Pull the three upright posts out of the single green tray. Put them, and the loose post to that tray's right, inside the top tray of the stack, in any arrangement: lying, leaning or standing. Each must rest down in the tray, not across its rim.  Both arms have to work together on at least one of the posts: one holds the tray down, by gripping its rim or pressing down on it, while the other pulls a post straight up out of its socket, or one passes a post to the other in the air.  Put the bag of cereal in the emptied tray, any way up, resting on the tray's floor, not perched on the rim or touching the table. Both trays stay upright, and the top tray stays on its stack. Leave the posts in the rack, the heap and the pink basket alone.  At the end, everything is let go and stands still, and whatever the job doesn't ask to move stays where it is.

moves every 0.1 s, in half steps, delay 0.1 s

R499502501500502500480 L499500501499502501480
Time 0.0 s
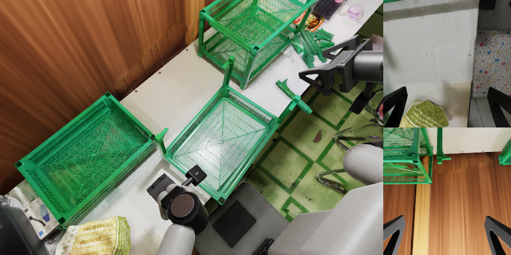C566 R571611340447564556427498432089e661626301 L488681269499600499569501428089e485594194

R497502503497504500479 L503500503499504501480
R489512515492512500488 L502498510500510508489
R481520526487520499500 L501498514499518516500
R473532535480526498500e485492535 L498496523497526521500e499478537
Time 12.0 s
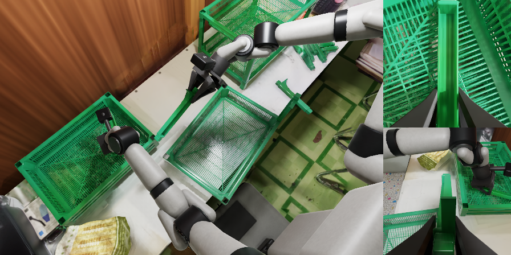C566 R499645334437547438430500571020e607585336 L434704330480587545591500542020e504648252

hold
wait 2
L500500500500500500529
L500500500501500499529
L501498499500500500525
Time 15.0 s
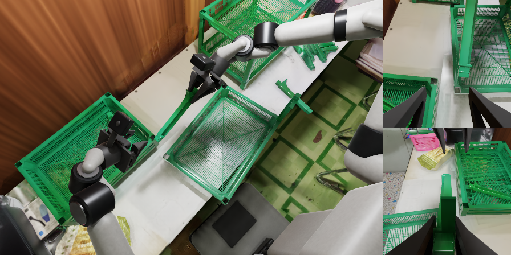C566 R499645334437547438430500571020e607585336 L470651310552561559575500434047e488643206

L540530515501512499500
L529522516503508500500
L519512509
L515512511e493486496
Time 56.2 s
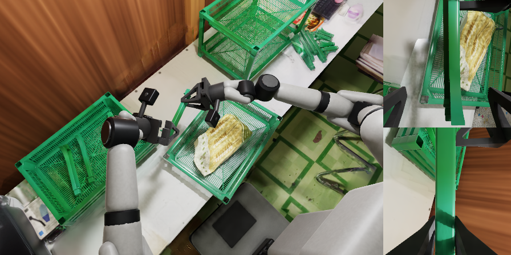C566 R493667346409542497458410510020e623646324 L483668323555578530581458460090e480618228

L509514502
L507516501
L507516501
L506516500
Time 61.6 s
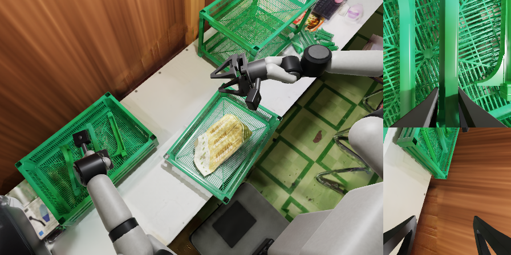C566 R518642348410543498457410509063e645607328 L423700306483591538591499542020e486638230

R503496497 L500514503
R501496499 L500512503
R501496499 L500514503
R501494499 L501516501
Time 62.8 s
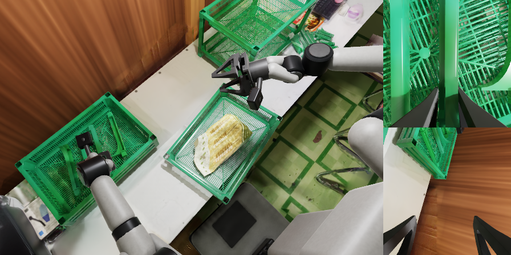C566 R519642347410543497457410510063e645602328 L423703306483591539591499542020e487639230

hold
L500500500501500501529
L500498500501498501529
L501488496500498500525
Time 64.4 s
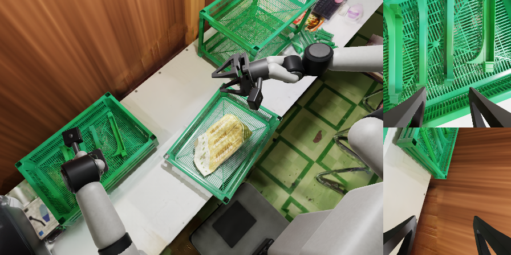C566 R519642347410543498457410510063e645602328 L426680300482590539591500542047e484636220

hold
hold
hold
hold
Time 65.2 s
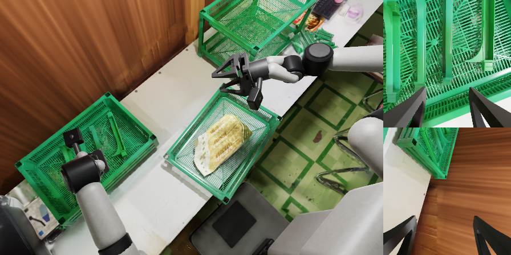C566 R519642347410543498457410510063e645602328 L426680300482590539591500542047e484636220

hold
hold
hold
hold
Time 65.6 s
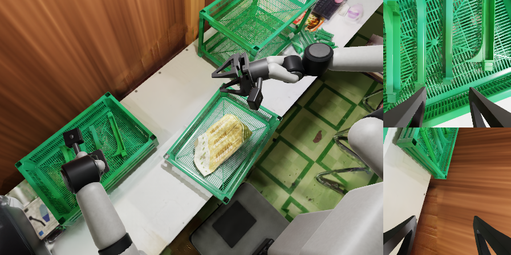C566 R519642347410543498457410510063e645602328 L426680300482590539591500542047e484636220

hold
hold
hold
hold
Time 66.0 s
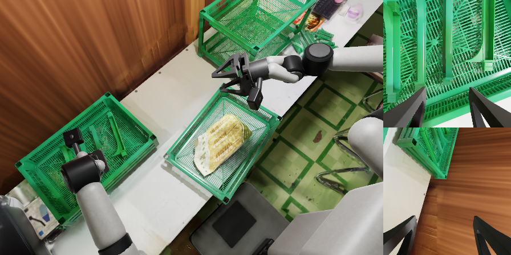C566 R519642347410543498457410510063e645602328 L426680300482590539591500542047e484636220

done
